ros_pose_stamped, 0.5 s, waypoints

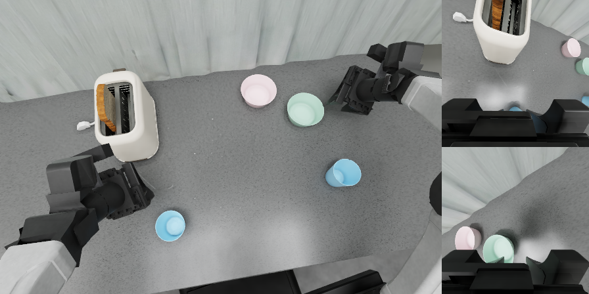R 484 -437 90, 51 2 -86, -51 -80 -31, 50. L 369 150 144, 40 -28 -87, -2 -96 29, 51. Camera 249 -12 732, 31 -9 -95, -28 -96 0
right_pose: {position: {x: 0.4842, y: -0.4371, z: 0.0902}, orientation: {x: -0.917, y: 0.300, z: -0.247, w: 0.090}}
right_gripper: {position: 0.0502}
left_pose: {position: {x: 0.3689, y: 0.1496, z: 0.1441}, orientation: {x: 0.967, y: 0.021, z: 0.206, w: 0.147}}
left_gripper: {position: 0.0510}

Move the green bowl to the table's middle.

right_pose: {position: {x: 0.4858, y: -0.4300, z: 0.0928}, orientation: {x: -0.918, y: 0.304, z: -0.238, w: 0.093}}
right_gripper: {position: 0.0518}
left_pose: {position: {x: 0.3707, y: 0.1501, z: 0.1507}, orientation: {x: 0.966, y: 0.024, z: 0.202, w: 0.159}}
left_gripper: {position: 0.0516}
